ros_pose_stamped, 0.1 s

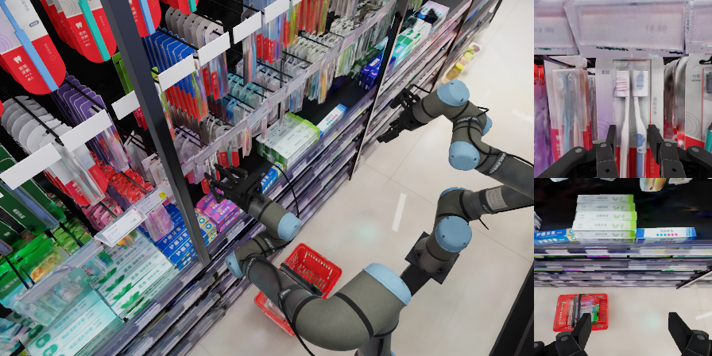R 379 -405 1079, 49 1 -87, 1 -100 -1, 88. L 688 142 1133, 100 4 8, 4 -100 0, 40. Camera 112 540 2054, 38 -43 -82, -75 -66 0
right_pose: {position: {x: 0.3787, y: -0.4052, z: 1.0795}, orientation: {x: -0.967, y: -0.006, z: -0.255, w: 0.005}}
right_gripper: {position: 0.0876}
left_pose: {position: {x: 0.6879, y: 0.1423, z: 1.1332}, orientation: {x: -0.677, y: -0.012, z: -0.736, w: 0.013}}
left_gripper: {position: 0.0400}

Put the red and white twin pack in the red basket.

left_pose: {position: {x: 0.6739, y: 0.1425, z: 1.1406}, orientation: {x: -0.677, y: 0.004, z: -0.736, w: -0.002}}
left_gripper: {position: 0.0003}
